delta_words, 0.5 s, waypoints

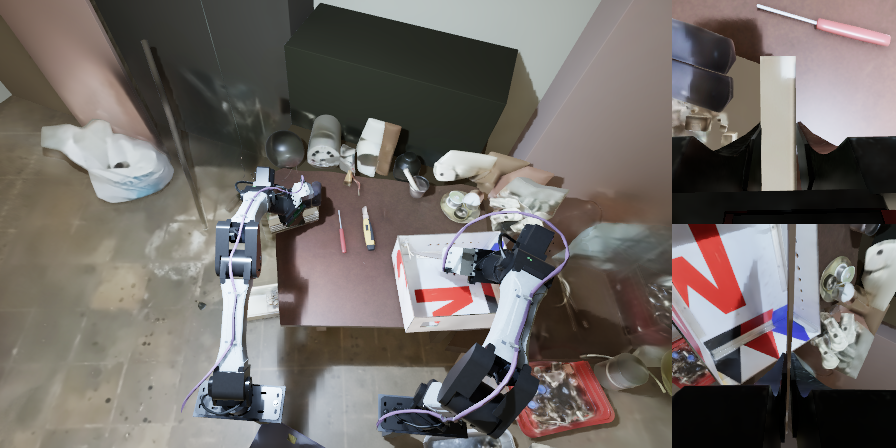R 380 800 405, -20 80 56, 11 -55 83, 2. L -91 1019 676, 73 63 26, 35 -2 -94, 27. Camera 1093, 2 84 54, 100 -3 0

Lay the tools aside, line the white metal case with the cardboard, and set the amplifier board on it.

R right 4 down 124 near 2 ccw 2 tipleft 3 close 2 L right 0 tipaway 0 close 27
